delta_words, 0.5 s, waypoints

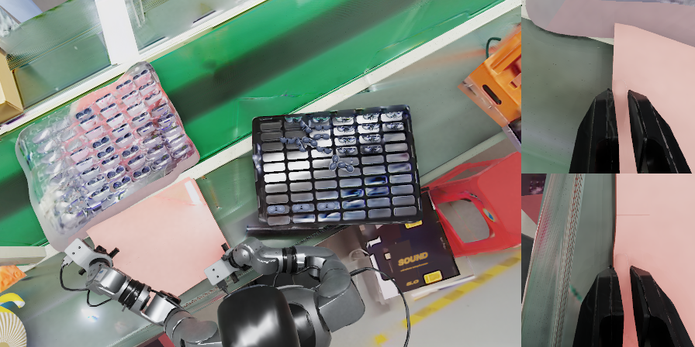R -161 1058 -67, -59 74 -32, -54 -7 84, 9. L -498 1022 -10, -47 79 41, 68 2 74, 10. Camera 1084, -3 98 20, 100 4 0

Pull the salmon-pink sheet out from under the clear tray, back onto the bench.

R right 21 down 3 near 24 tipnear 5 ccw 2 tipright 3 close 9 L right 20 down 9 near 25 tipleft 1 close 10
